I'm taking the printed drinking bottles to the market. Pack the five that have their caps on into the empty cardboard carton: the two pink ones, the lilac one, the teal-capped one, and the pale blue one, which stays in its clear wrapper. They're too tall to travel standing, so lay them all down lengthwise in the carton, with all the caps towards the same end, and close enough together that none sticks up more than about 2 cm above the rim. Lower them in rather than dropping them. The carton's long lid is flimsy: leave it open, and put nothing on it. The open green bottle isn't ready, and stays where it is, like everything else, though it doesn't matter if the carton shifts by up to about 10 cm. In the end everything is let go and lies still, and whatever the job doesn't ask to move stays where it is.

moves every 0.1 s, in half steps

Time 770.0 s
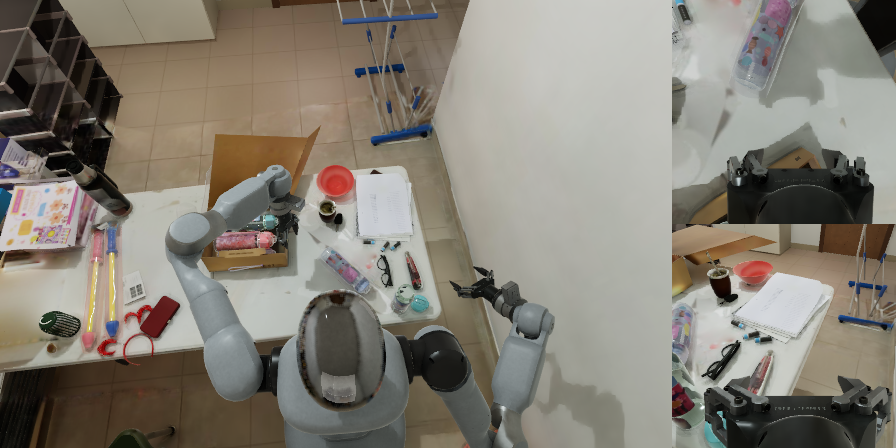C564 R604804356460560569587501550102e598772224 L457817388508597476458482411072e402708340

L619522460510522494500
L618524455512522493500
L619524453512524493500
L615526450513524491500
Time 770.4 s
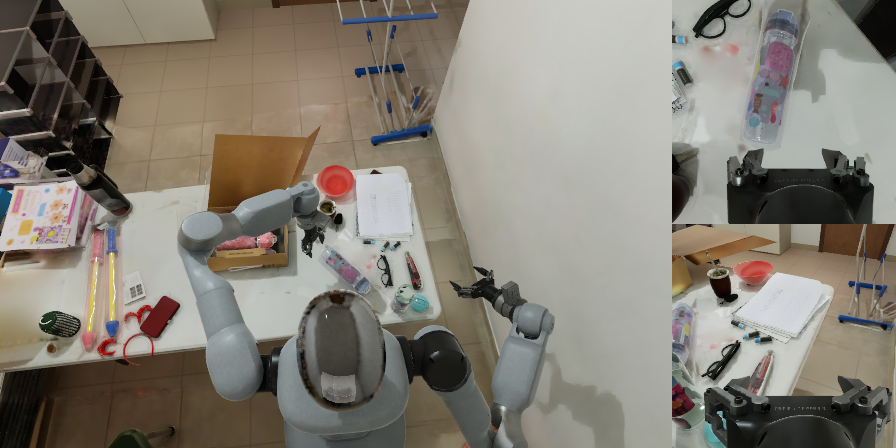C564 R604804356460560569587501550102e598772224 L477821382510598483446491416072e407709343

L617526451513522491500
L604524454511520490500
L597520458511520490500
L563514472507514496500e521532507
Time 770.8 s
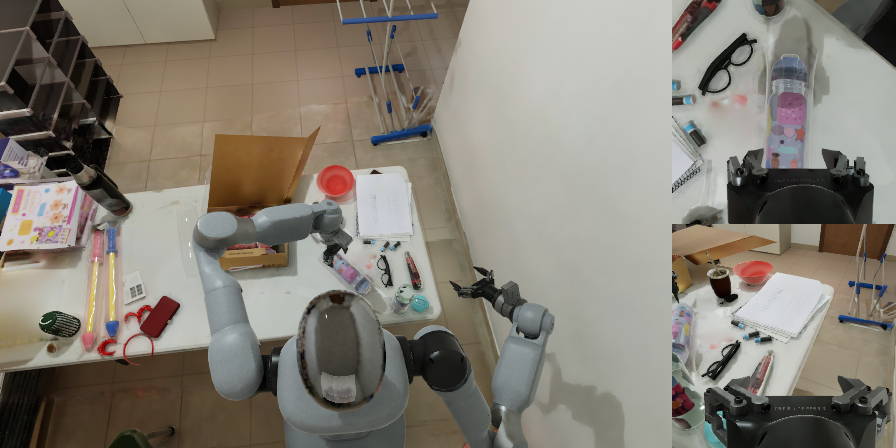C564 R604804356460560569587501550102e598772224 L499827374514598490435502424072e415713347

L543508478503508497500e511530505
L520502493
L507498498
hold
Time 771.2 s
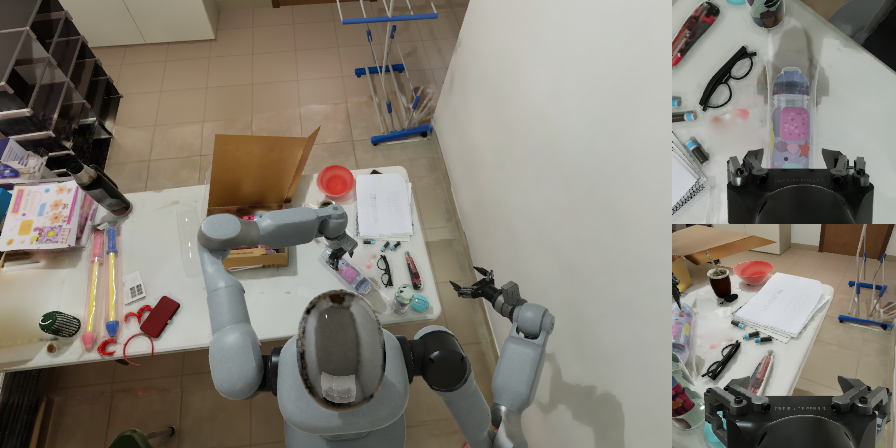C564 R604804356460560569587501550102e598772224 L504828371516598491432504427072e416716347

hold
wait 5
L502510500502500500522
L502522500502500500522
L508550492500502502517
